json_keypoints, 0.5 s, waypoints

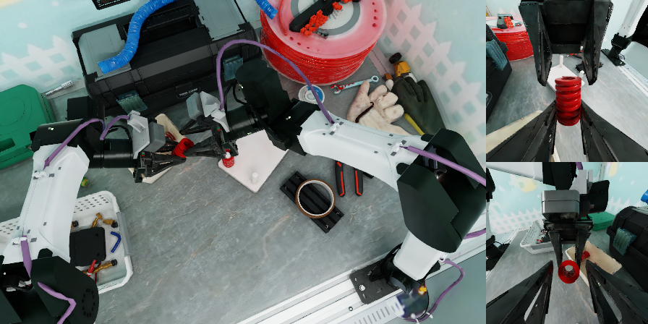R 402 17 180, 14 95 -27, 98 -17 -11, 48. L 402 43 143, -22 -89 -40, -98 19 12, 30. Camera 142 11 753, 29 -13 -95, -39 -92 0
{"right": {"points": [385.4, -96.9, 212.9, 368.7, 23.1, 183.8, 434.8, 11.5, 176.4]}, "left": {"points": [427.8, 150.4, 190.0, 377.3, 48.0, 145.4, 425.8, 38.7, 139.7]}}

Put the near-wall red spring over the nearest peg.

{"right": {"points": [382.4, -90.4, 202.5, 367.5, 29.6, 171.6, 433.8, 16.2, 162.9]}, "left": {"points": [427.8, 151.1, 192.1, 392.0, 45.0, 147.8, 411.5, 41.2, 145.7]}}
